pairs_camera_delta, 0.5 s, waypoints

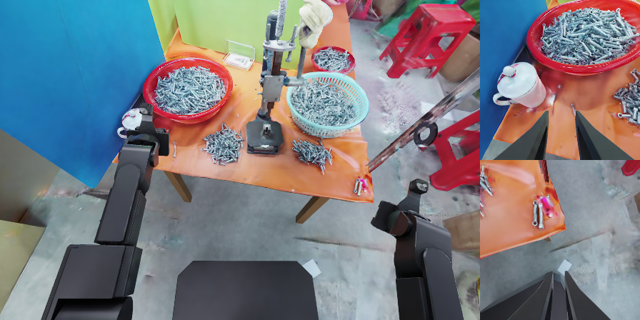R 388 143 573, 24 0 97, 90 38 -22, 12. L -248 -84 635, -11 -47 88, 98 8 16, 28. Base. Camera 674, 0 -50 -87

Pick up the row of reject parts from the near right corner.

R: position x=+0 y=+0 z=+0 grip=+1 | L: position x=+0 y=+0 z=+0 rotation rx=+0.0 ry=+0.1 rz=-0.1 grip=+1 | base forward=+26 left=+2 turn_left=+0.0
